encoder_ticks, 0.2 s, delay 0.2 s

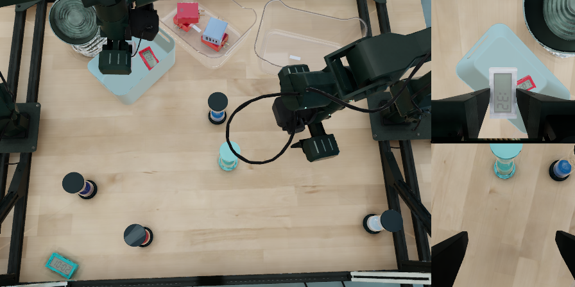R joints 15 79 65 -57 0 0, -69 -170 172, -7 33 -94, 97 23 1, 79. L joints 25 103 89 -81 -2 24, 130 183 155, 0 10 -99, 100 -1 0, 33. Camera -308 -4 909, 27 -2 -96, -4 -100 1
2222,2942,2791,1401,2053,2049,79,2331,3223,3062,1124,2020,2317,33

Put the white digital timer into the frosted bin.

2222,2942,2791,1401,2053,2049,79,2330,3220,2988,1200,2017,2317,0
